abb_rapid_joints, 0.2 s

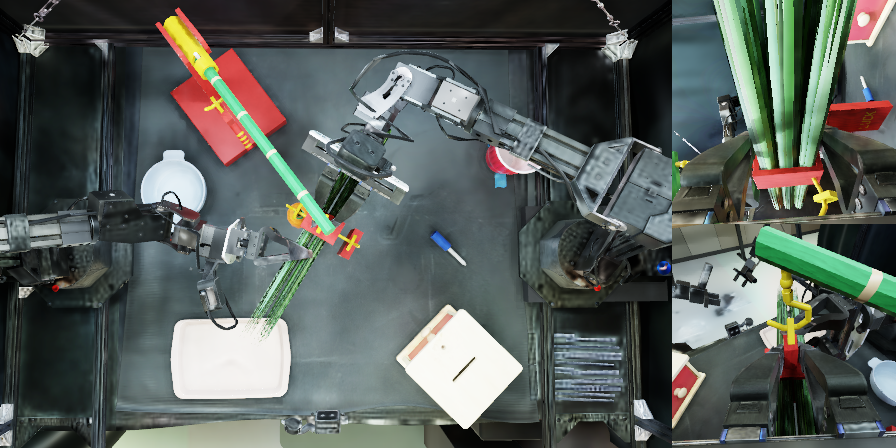R joints -31 15 -3 74 86 -103, 39 7 301, -83 48 -28, 50 87 1, 12. L joints 11 -9 54 35 -50 69, -2 35 250, -25 -97 -4, 5 3 -100, 50. Camera -6 4 1005, 6 -2 -100, 0 -100 2
T_ROB_R: MoveAbsJ [-31.2,15.4,-3.1,74.3,86.4,-103.1], vmax, fine, tool0;
T_ROB_R: g_MoveTo 11.5;
T_ROB_L: MoveAbsJ [11.1,-8.7,53.7,34.6,-50.1,69.4], vmax, fine, tool0;
T_ROB_L: g_MoveTo 49.7;

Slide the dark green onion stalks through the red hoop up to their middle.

T_ROB_R: g_MoveTo 0.0;
T_ROB_L: MoveAbsJ [11.7,-8.2,53.1,34.3,-50.5,69.5], vmax, fine, tool0;
T_ROB_L: g_MoveTo 38.1;
